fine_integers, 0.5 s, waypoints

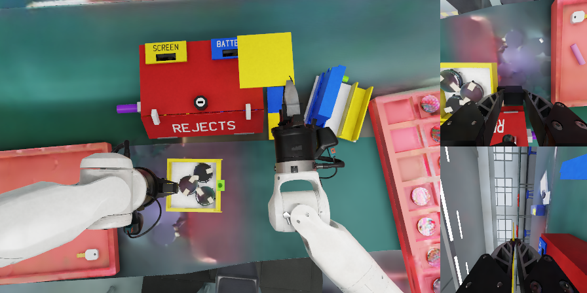R 487 -94 216, 100 6 0, 0 -1 -100, 3. L 285 185 130, 0 0 -100, 0 100 0, 32. Camera 301 -1 868, 9 5 -99, 0 -100 -5
48683,-9382,21642,-12435,11570,-11754,264,28511,18539,13028,75,31377,35,3193

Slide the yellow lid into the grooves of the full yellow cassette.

48052,-5491,23349,-14960,6210,-15428,0,28505,18540,13027,79,31381,47,1708
